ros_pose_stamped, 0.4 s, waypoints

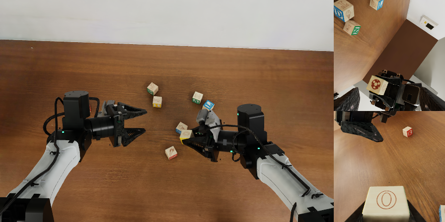R 307 -25 171, 18 91 -37, 92 -29 -27, 30. L 341 107 191, 34 -88 -32, 60 -6 80, 61. Camera 37 26 906, 43 1 -90, 5 -100 1
right_pose: {position: {x: 0.3072, y: -0.0252, z: 0.1706}, orientation: {x: -0.709, y: -0.426, z: -0.377, w: 0.417}}
right_gripper: {position: 0.0303}
left_pose: {position: {x: 0.3412, y: 0.1071, z: 0.1908}, orientation: {x: 0.727, y: 0.364, z: -0.058, w: 0.579}}
left_gripper: {position: 0.0608}

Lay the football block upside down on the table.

right_pose: {position: {x: 0.2731, y: 0.0086, z: 0.1410}, orientation: {x: -0.729, y: -0.583, z: -0.253, w: 0.253}}
right_gripper: {position: 0.0181}
left_pose: {position: {x: 0.3863, y: 0.2183, z: 0.1534}, orientation: {x: 0.703, y: 0.549, z: -0.082, w: 0.445}}
left_gripper: {position: 0.0600}
